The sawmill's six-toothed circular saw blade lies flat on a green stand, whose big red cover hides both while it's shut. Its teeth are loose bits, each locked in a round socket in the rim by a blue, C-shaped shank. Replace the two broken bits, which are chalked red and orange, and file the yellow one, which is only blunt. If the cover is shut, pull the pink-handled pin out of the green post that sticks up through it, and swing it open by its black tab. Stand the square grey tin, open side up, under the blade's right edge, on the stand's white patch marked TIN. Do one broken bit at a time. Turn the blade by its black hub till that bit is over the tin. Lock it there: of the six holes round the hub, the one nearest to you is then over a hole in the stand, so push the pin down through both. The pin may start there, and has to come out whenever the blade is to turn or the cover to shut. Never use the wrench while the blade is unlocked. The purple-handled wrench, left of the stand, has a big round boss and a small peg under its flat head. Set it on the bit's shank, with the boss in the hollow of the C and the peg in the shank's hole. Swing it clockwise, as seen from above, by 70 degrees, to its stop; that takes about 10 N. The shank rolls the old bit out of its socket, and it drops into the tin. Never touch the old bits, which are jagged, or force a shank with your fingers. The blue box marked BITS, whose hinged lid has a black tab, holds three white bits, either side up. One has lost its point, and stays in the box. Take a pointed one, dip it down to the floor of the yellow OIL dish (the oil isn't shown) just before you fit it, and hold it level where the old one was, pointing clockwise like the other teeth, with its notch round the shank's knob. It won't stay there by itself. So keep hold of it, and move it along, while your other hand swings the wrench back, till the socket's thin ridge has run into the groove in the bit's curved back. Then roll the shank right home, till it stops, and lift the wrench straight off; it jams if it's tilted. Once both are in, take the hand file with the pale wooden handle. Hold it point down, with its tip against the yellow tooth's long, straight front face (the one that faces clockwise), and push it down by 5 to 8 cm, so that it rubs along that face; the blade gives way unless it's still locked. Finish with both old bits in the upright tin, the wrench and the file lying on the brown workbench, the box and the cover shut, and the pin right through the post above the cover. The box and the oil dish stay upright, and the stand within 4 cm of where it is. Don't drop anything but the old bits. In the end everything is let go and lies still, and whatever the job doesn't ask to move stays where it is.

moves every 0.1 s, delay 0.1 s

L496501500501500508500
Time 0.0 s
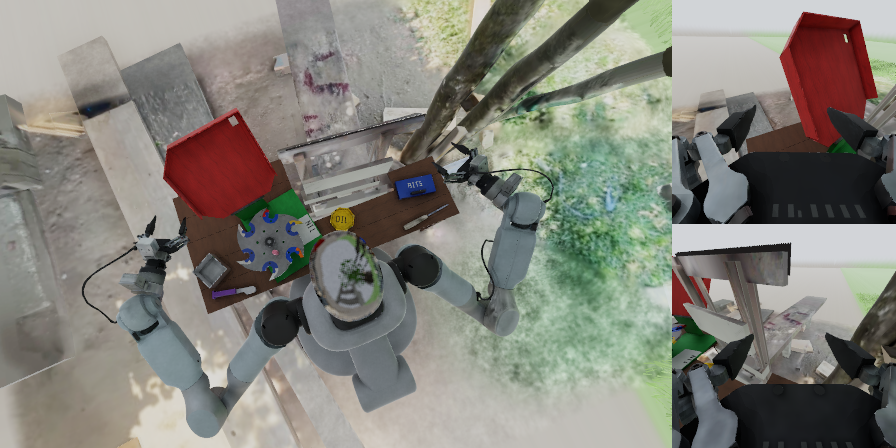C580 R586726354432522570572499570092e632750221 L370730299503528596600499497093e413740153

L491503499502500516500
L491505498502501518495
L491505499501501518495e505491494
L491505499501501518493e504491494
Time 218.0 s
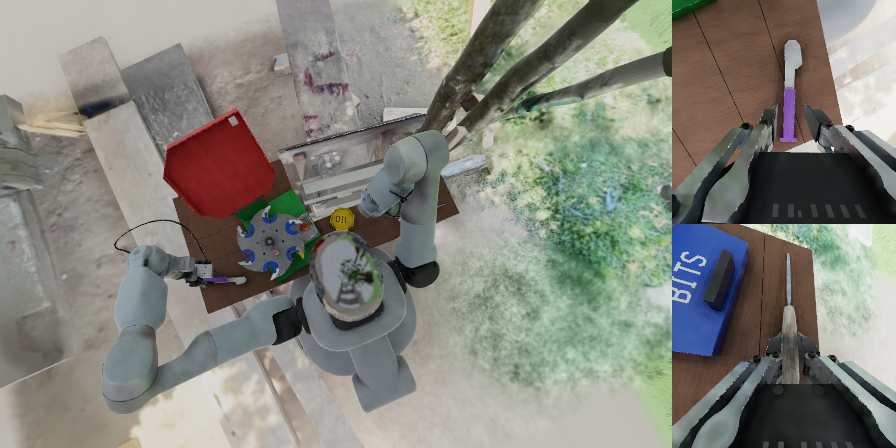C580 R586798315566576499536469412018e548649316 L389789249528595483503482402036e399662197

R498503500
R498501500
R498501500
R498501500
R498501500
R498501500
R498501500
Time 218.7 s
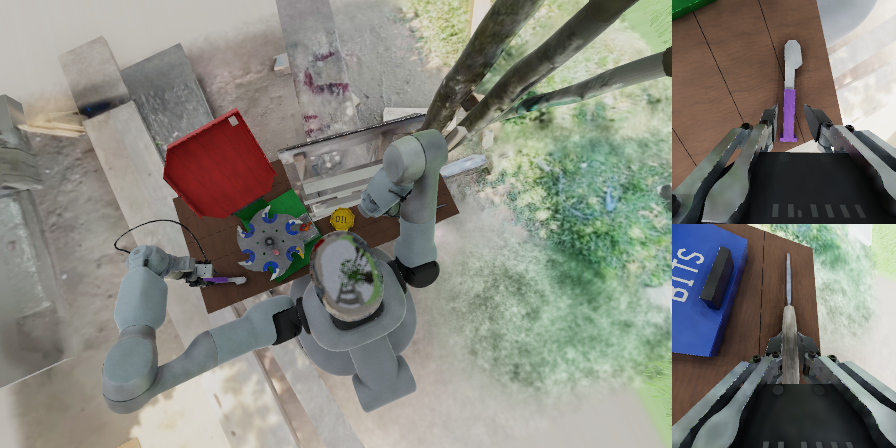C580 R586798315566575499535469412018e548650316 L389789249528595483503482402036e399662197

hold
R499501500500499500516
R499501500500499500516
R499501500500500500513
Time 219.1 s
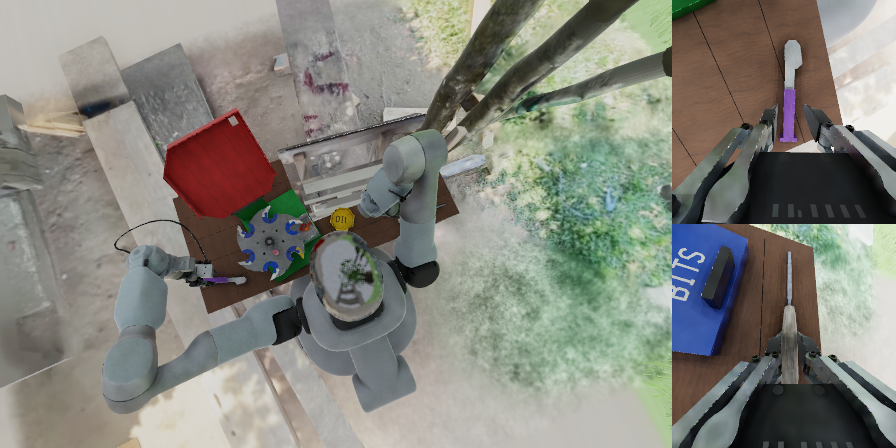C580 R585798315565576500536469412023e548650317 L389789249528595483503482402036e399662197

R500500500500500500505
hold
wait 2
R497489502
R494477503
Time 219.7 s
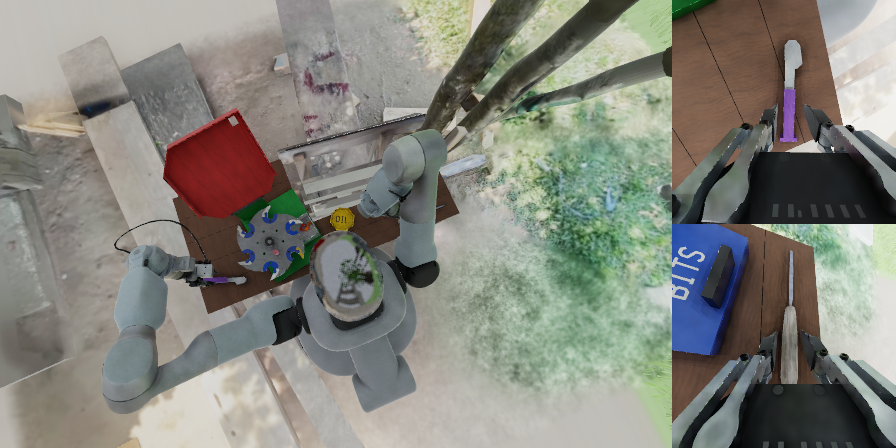C580 R585798315566576499535469412032e548649315 L389789249528595483503482402036e399662197

R488479504500501504500
R483485503499502508500
R476493501498503513500
R471499501497504517500e547490485
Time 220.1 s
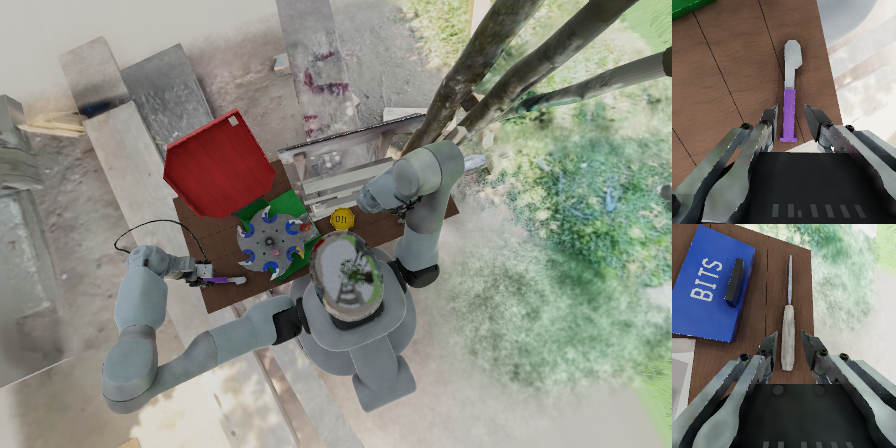C580 R579791316559581497537470412032e554641305 L389789249528595483503482402036e399662197

R467500499497504517500e547495490
R464500498497504516500
R473499498498502512500
R474497498498501510506
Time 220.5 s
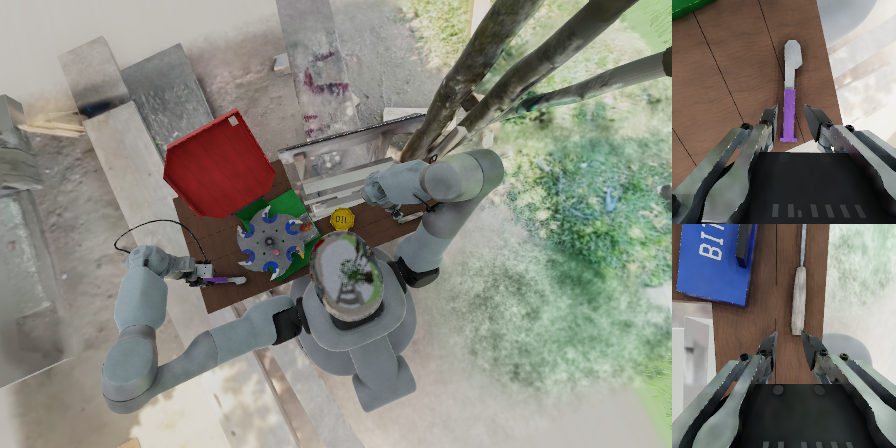C580 R566791315539592490539474412032e570639301 L389789249528595483503482402036e399662197

R468496495497501510506
R463496496498501511500
R463494495498500511500
R464493494498500510500
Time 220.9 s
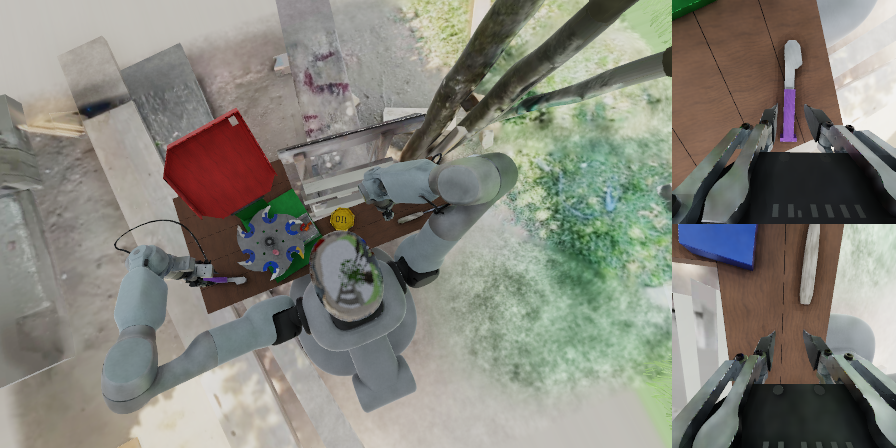C580 R553790313525596486542476412037e576639299 L389789249528595483503482402036e399662197

R464493494498500510500
R479496497499500506500
R479495496499500505500
R470492493499500507500
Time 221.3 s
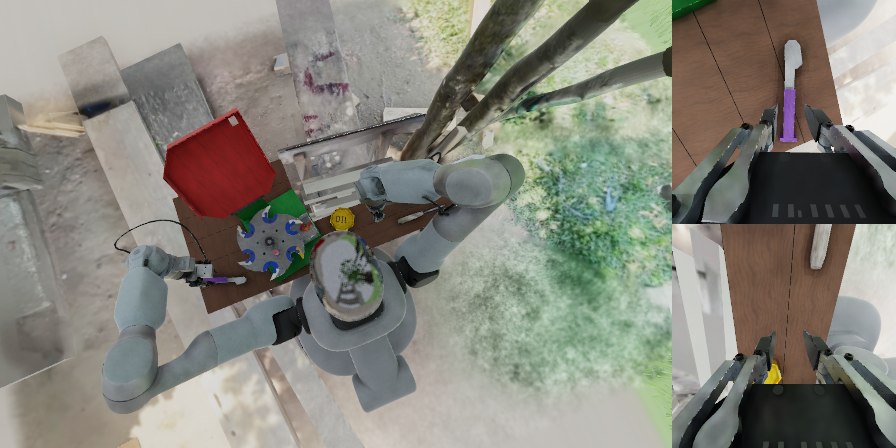C580 R541788310514598484544479413038e580639298 L389789249528595483503482402036e399662197

R464491494499499509500
R478495497499499506500
R478494497499499505505
R470491493498500507505
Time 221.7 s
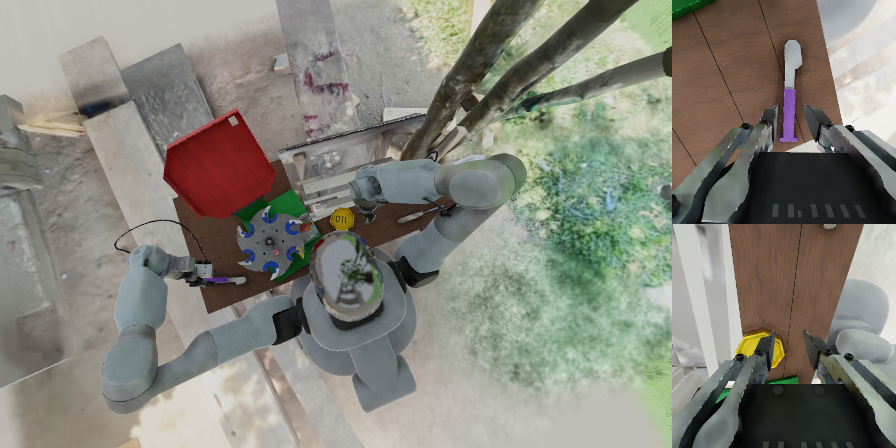C580 R530785308505598482546482413038e581640299 L389789249528595483503482402036e399662197

R465490493498499509500
R479494496499499506500
R479493496499500505500
R470490493499500507500
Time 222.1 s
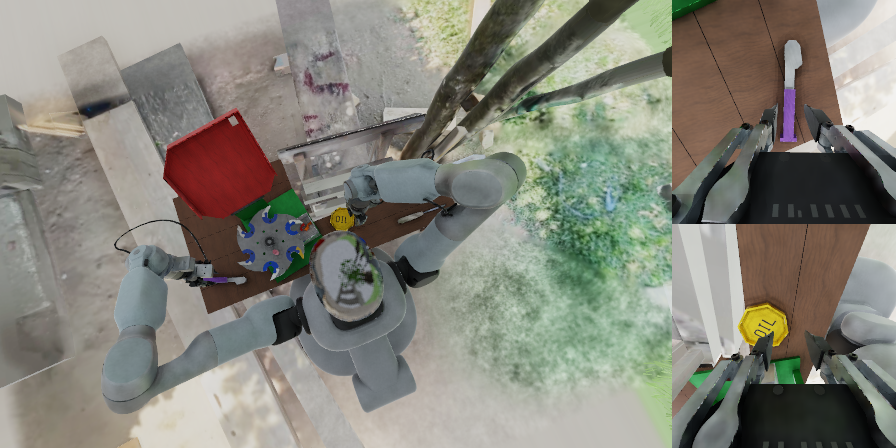C580 R520782305496598480549484414042e582640299 L389789249528595483503482402036e399662197

R465489493499499509500
R480494495499499506500
R480493496498500505500
R471489493498500507500
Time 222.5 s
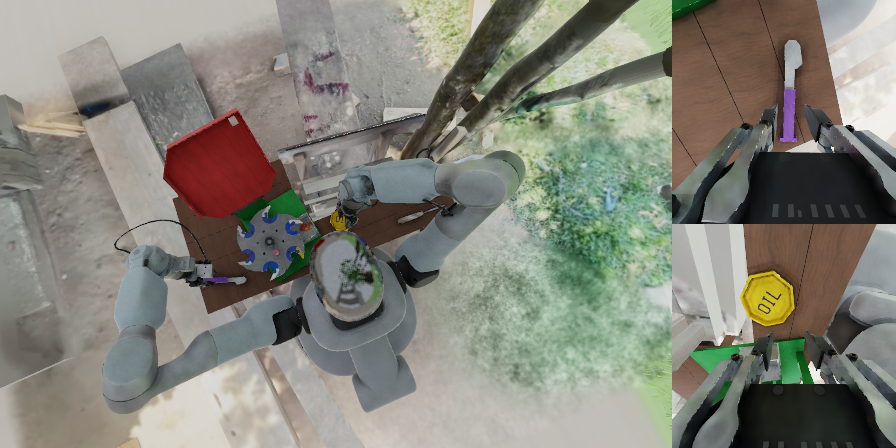C580 R509778302487597478550487415042e583641300 L389789249528595483503482402036e399662197

R465487493498499509500
R480493495499499505500
R480492495499500505506
R472489492498500508506
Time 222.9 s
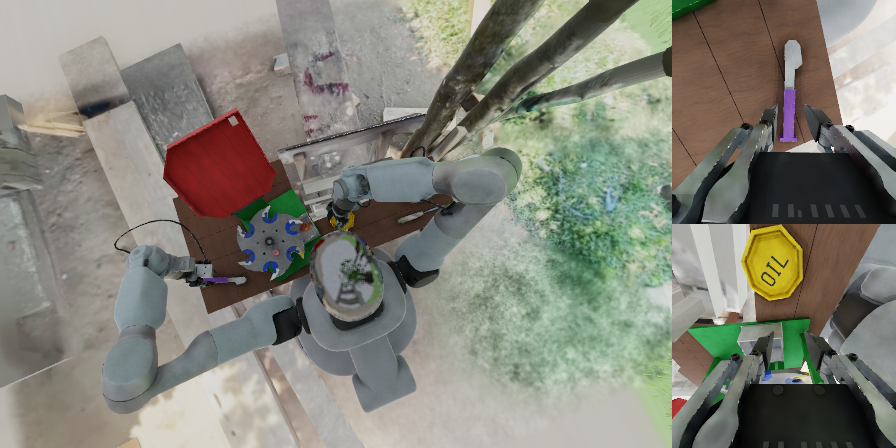C580 R498774300478594475552490415043e582642302 L389789249528595483503482402036e399662197

R466487491498500509500
R480492495499500505500
R480492494499499505500e499505508
R472489490498499507500e498506511
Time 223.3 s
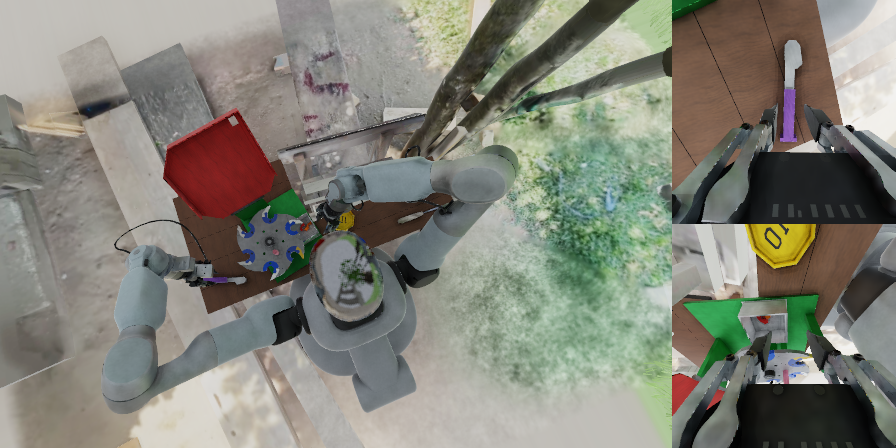C580 R488770296469591473553493415047e581643304 L389789249528595483503482402036e399662197

R467487489497500509500
R467488487497500509500
R469490484497499508500
R469491483497499508500
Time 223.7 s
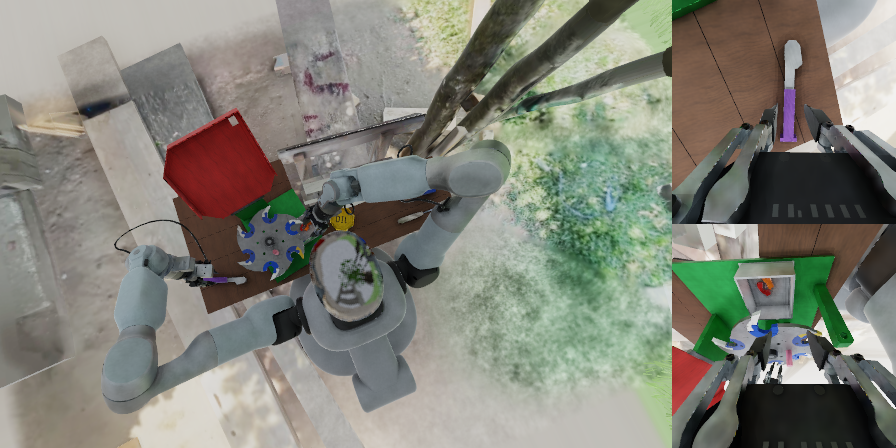C580 R475766291459586470554496416047e579645308 L389789249528595483503482402036e399662197

R482495490498499505500
R483495488498499504500
R474493483497500507500
R472493481497499507500
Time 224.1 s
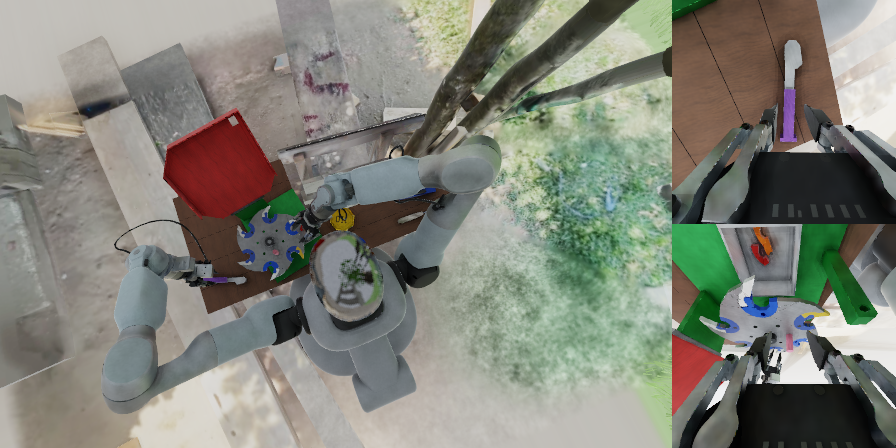C580 R465763286452581466555498416047e575646311 L389789249528595483503482402036e399662197

R484497487497499504500
R486497490498500503500
R485497490498500504500
R487496489498499504500e494507510
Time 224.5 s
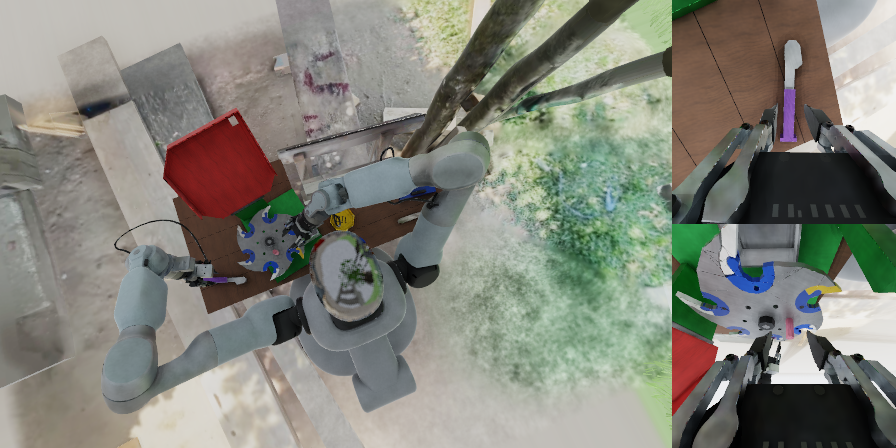C580 R457761280446576463555499417047e571647314 L389789249528595483503482402036e399662197

R490497492e496507510
R491497493499500502500
R492498495
R494499495499500501500
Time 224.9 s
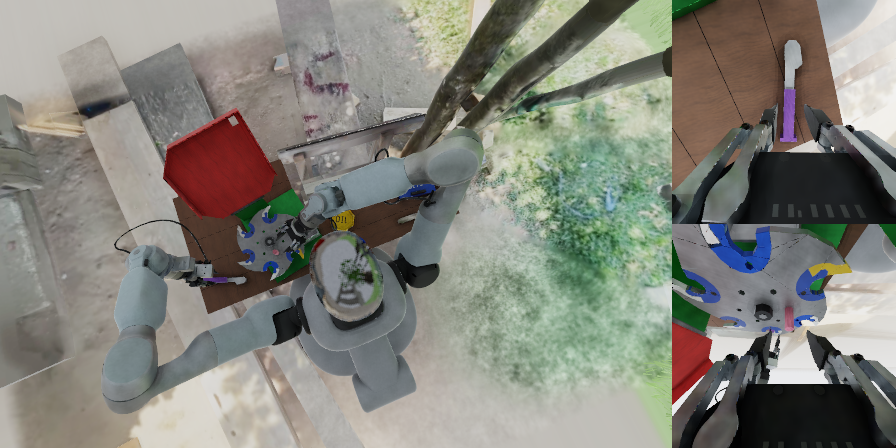C580 R453760277444574462556500417047e569649316 L389789249528595483503482402036e399662197

R494499496
R495499497499500502500
R495498497e501507508
R496499497e501507508
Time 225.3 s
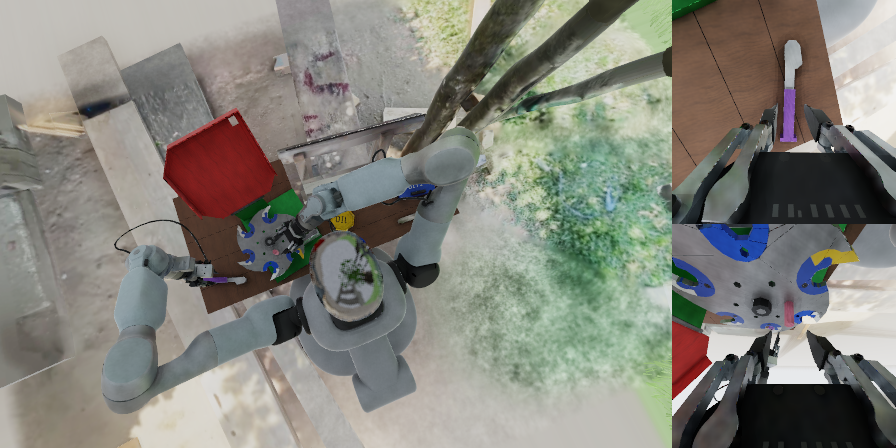C580 R451759276443572461556500417047e567650317 L389789249528595483503482402036e399662197

R497499496
R498499499
hold
hold
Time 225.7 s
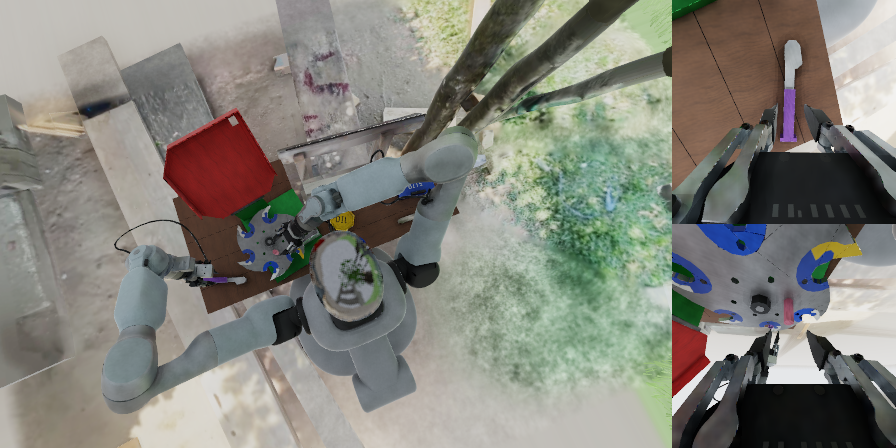C580 R450759275442572461556500417047e567651319 L389789249528595483503482402036e399662197

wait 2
R497507498
R495514497
R495518496499500501492
R495519497499500500492e487515515
R496520497500500499488e487516516
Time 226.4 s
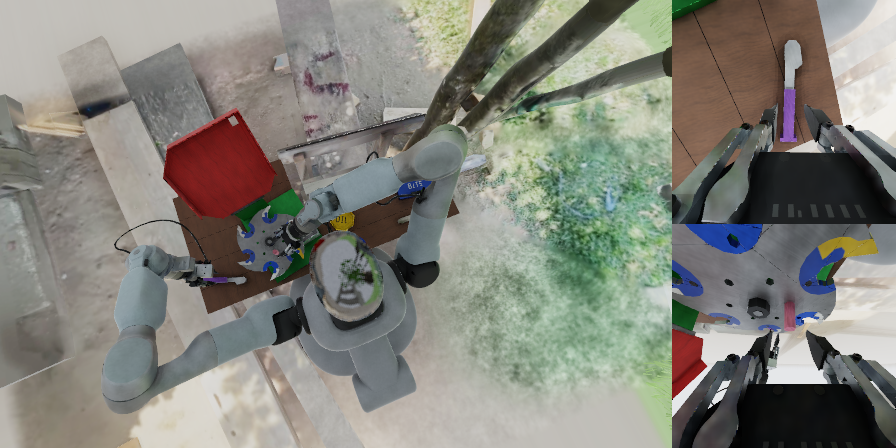C580 R448764274442571461556500417044e562654322 L389789249528595483503482402036e399662197

R494517496500500500492
R497510497500500500495
R499503499
R500500501500500500465
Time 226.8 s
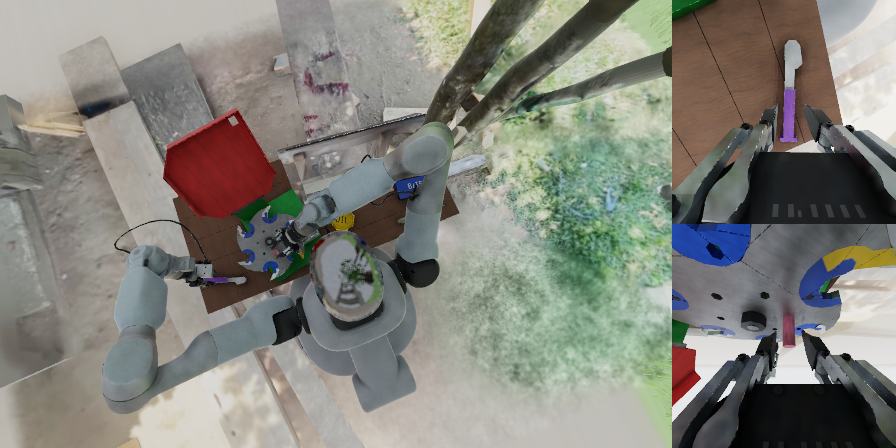C580 R446770272442572461556499417035e558658326 L389789249528595483503482402036e399662197

R500500501500500500466
R500500501500500500477
R500500501500500500485
R500500501500500500485
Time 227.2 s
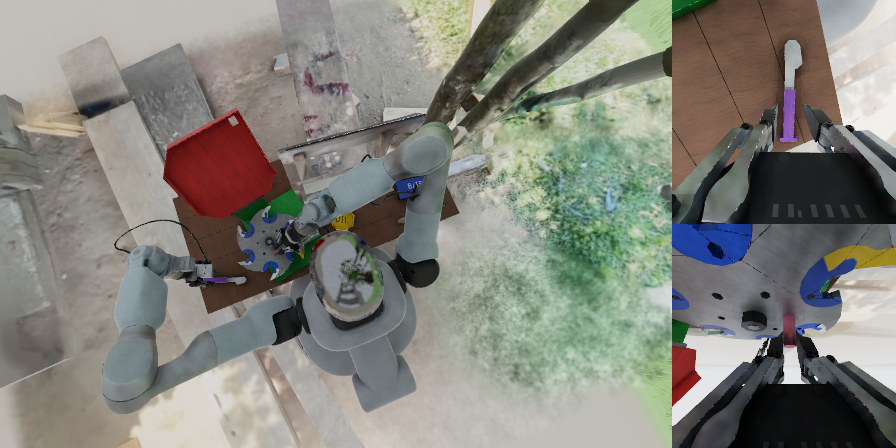C580 R446770272442572461556499417016e558658326 L389789249528595483503482402036e399662197

R500500500500500500485
R500493500
R500485500
R500480500e517500500
R500479500e517501501
R499479500
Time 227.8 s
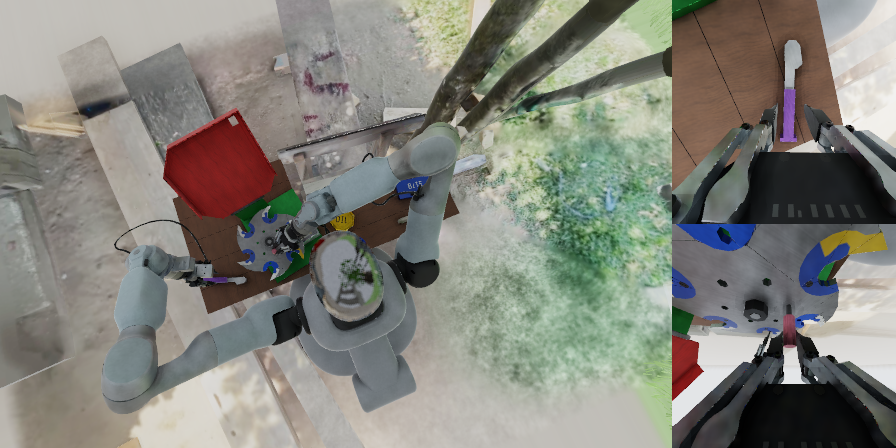C580 R447764272443572461556499417016e562657325 L389789249528595483503482402036e399662197

R499479499
R502475501499502501490
R505473504497505500490
R513481508493509498490
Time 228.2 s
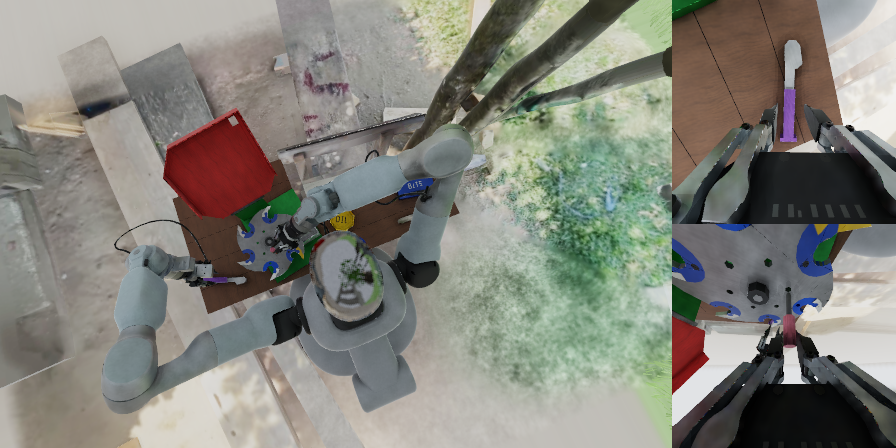C580 R447755273442571461554498416016e569655323 L389789249528595483503482402036e399662197

R519489511489513497490
R523494514488515497490
R523495515488515497490
R523496514488515496490
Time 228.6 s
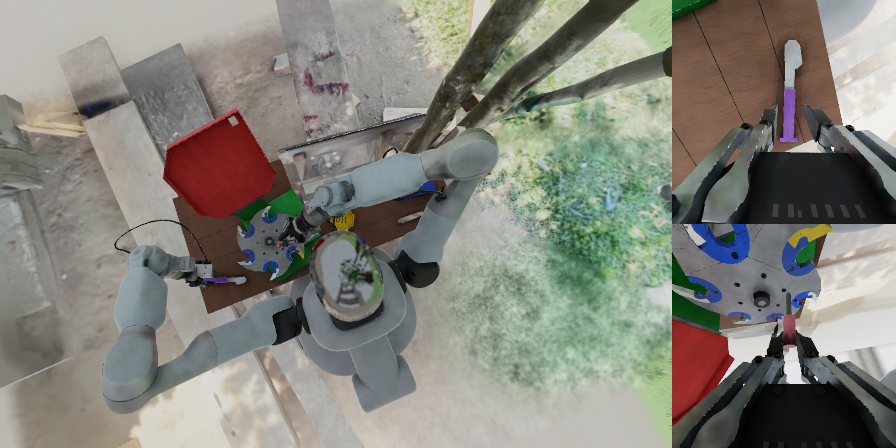C580 R455750278437567461537482409016e583657321 L389789249528595483503482402036e399662197

R523496514488515496490
R523496513488514497490e540517494
R523496514488515497490e540519492
R523497513488515497490
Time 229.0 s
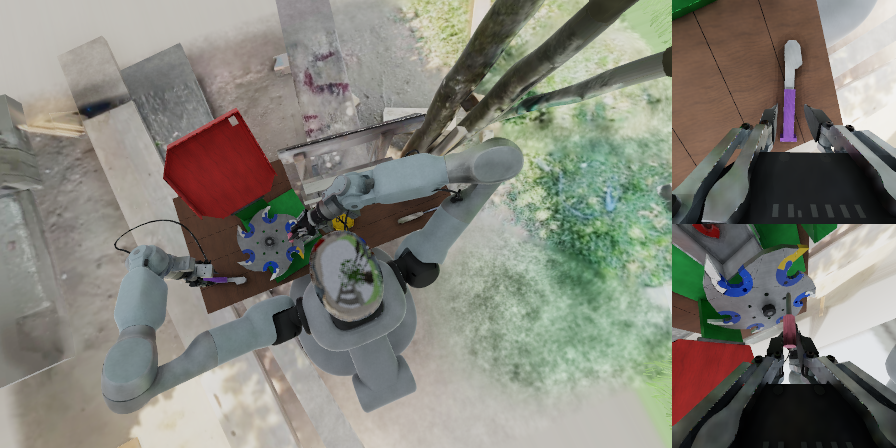C580 R464748284433564464515463408016e599663319 L389789249528595483503482402036e399662197

R523497512488514497490
R523498512487515497490
R523498512487515497490
R523499511487514497490
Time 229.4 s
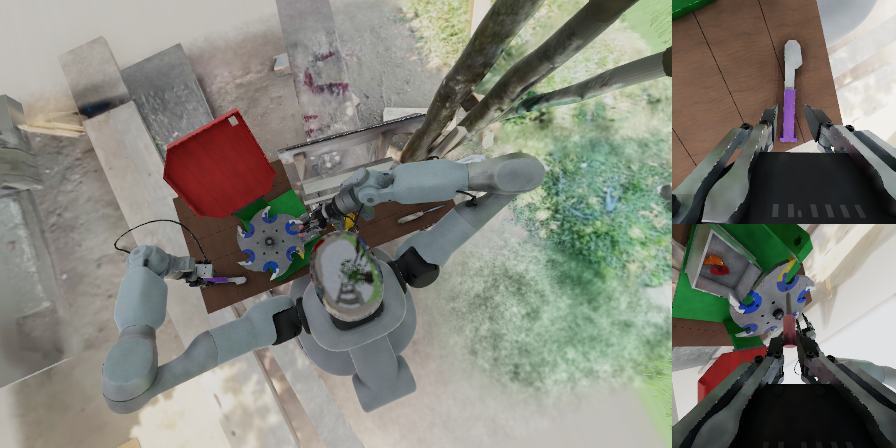C580 R473747289428561467493446416016e614671313 L389789249528595483503482402036e399662197

R522500511487514497490
R521501510487514498490
R521501509487514498490
R521503508486514497490
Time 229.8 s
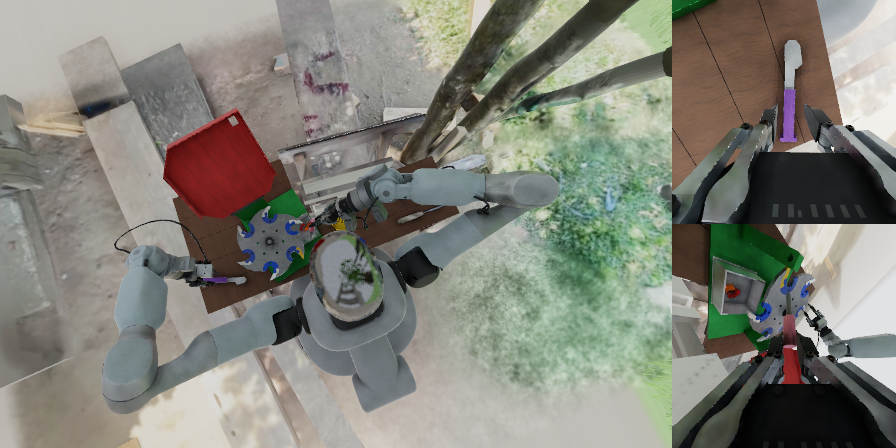C580 R482747294424558471474432432016e628682306 L389789249528595483503482402036e399662197

R520503508486513498490
R518504507486513498490
R516505506486513498490e519540483
R513507505486512497490
